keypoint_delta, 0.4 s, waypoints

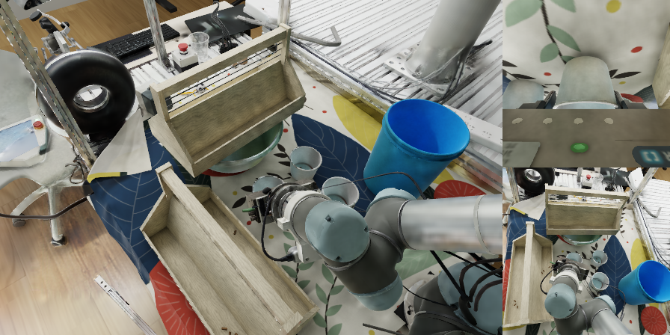R 54 652 428, -20 72 66, -96 0 -29, 79. Camera 705, 1 79 61, 100 -1 0

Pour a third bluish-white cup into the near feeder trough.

R515398556420526453503501473
